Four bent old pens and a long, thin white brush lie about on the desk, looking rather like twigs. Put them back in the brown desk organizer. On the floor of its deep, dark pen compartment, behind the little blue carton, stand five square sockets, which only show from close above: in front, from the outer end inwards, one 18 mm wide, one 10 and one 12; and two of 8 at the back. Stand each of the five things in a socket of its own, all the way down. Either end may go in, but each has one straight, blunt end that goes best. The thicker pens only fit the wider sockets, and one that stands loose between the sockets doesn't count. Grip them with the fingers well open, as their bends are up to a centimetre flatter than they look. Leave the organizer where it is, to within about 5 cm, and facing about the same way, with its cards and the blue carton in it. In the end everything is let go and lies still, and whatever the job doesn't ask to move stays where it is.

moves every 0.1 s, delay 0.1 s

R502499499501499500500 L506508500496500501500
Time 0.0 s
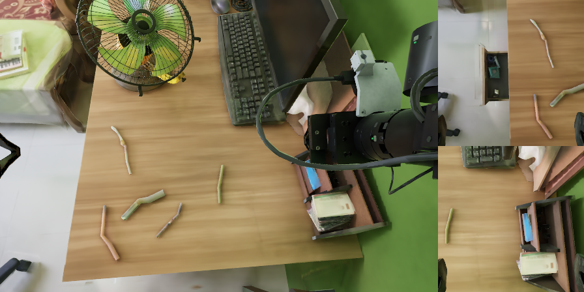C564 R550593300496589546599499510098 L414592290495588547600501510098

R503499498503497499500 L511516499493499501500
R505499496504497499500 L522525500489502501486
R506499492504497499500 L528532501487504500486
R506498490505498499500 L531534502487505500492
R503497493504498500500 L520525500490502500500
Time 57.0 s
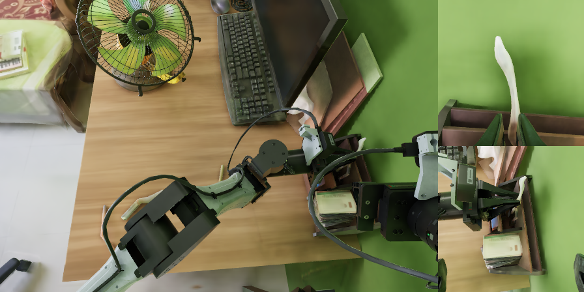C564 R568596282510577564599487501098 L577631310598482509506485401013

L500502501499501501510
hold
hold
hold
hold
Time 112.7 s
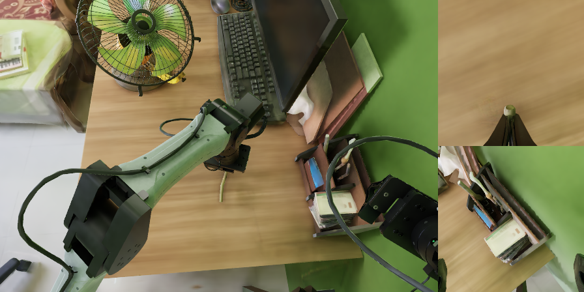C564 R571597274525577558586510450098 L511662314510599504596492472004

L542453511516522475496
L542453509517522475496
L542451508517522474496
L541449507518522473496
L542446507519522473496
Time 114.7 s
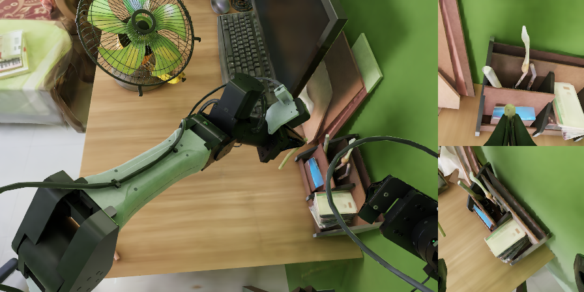C564 R571597274525577558586510450098 L549624315594535503511479403004

L517459492523519475496
L516463492522518476496
L515460492523518476496
L522463494521514479496
L526468495517511483496
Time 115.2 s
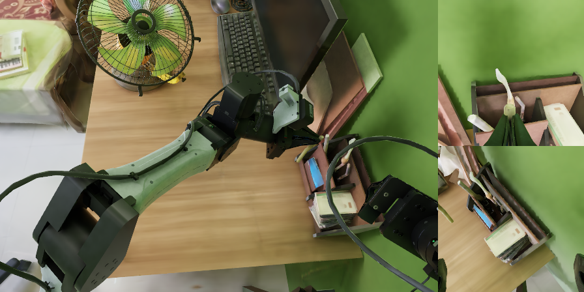C564 R571597274525577558586510450098 L554617313598514490490496401004

L527476496513507487496
L524483494510506490496
L522485491508505492496
L519484491508505493496
L516482492507504493496
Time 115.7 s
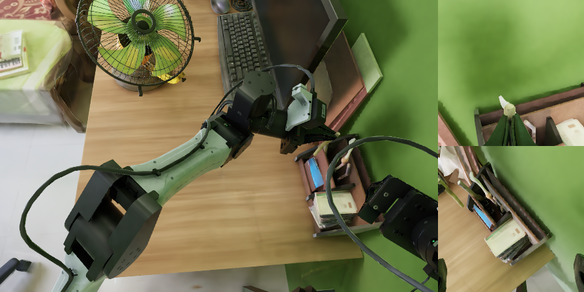C564 R571597274525577558586510450098 L562616314599507485485505401004

L515482493507504493496
L514484493506503494496
L515485493506503494496
L515486493506503494496
L512486494506503495496
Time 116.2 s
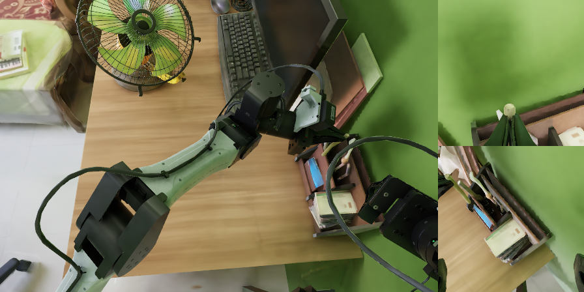C564 R571597274525577558586510450098 L566615313598505483483508402004

L509486495505502495496
L506487496505501495496
L506487497505501496496
L505487497505501495496
L505487497505501495496
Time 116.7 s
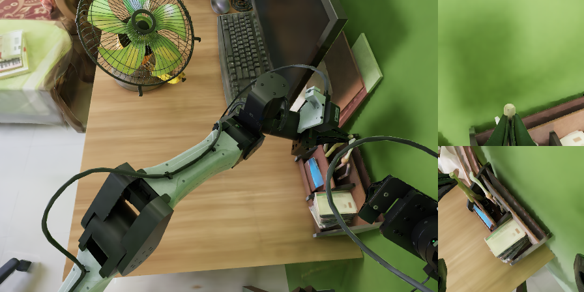C564 R571597274525577558586510450098 L567614312598505482482509402004

L505488497504501496496
L504491497503501497496
L502495498502501498496
hold
hold
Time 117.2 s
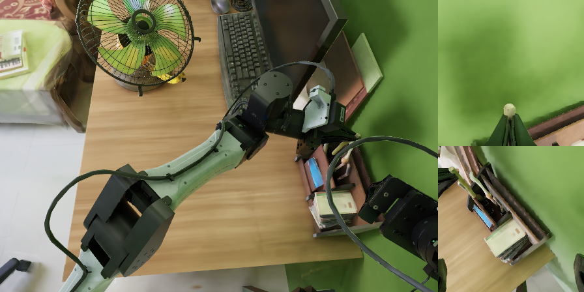C564 R571597274525577558586510450098 L569611311598502481481513403004

hold
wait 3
L502506500
L505512498
L505521499
L505524498
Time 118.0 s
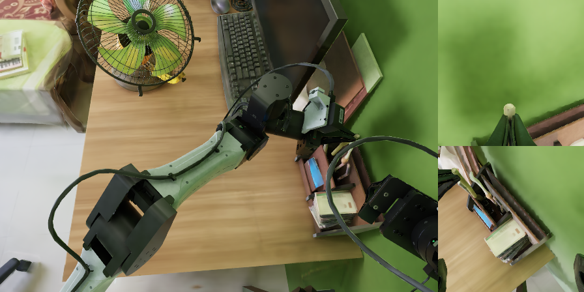C564 R571597274525577558586510450098 L569613312598502481481513403004

L504521498
L502519497
L501518497
L501518496
L501519497
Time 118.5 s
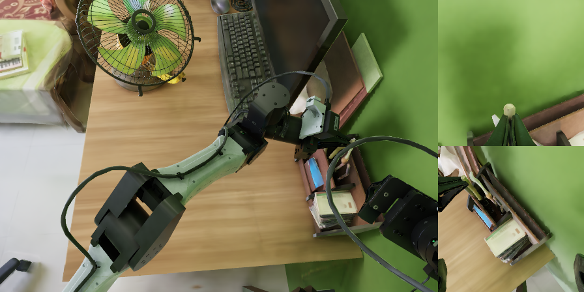C564 R571597274525577558586510450098 L570619312598501481481515403004

L501519496
L501518496
L500518496
L501517496
L501515496
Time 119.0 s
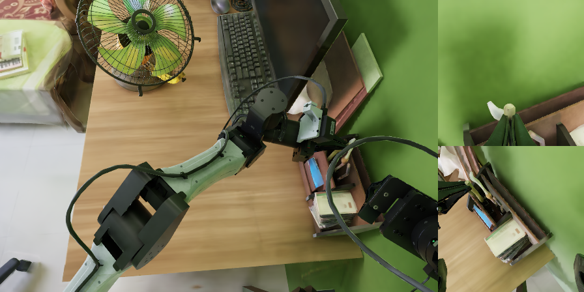C564 R571597274525577558586510450098 L570623312598501481481515403004

L501512496
L501510496
L500509496
L500510497
L500510496
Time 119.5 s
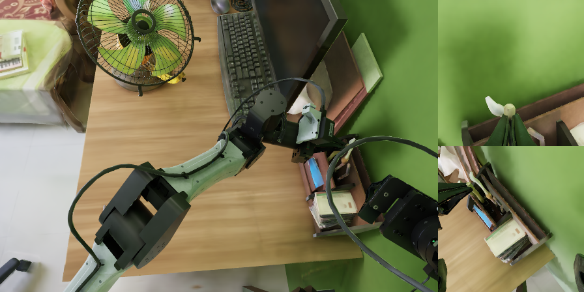C564 R571597274525577558586510450098 L570624312598501481481515403004

L501507497
L501504498
hold
hold
hold
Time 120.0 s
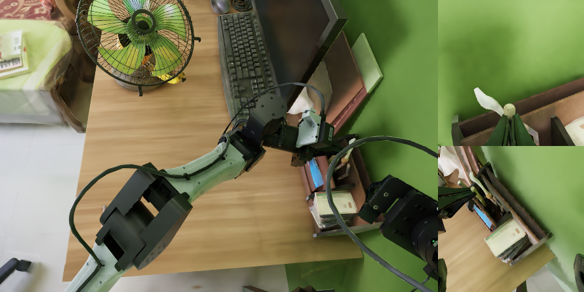C564 R571597274525577558586510450098 L570626310598502480480513403004

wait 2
L500499503
L500499505
L500499506
L501499507
L501497506
L501495505
L500494504
L501494504
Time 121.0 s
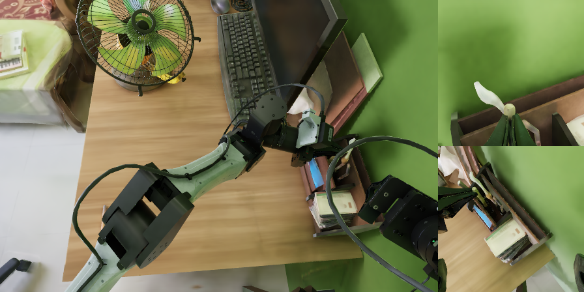C564 R571597274525577558586510450098 L570627311598502480480513403004

L501495504
L500496503
L499499503
L499502502
L499501502
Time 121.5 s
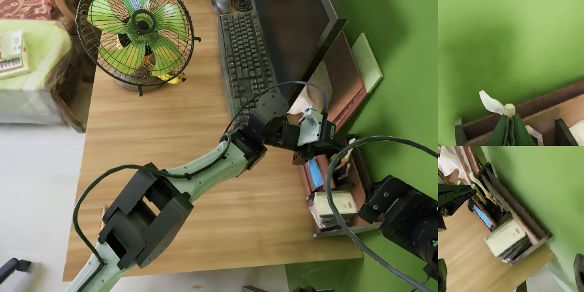C564 R571597274525577558586510450098 L571626311598501480480514403004

L499500502
hold
L499499502
hold
hold
hold
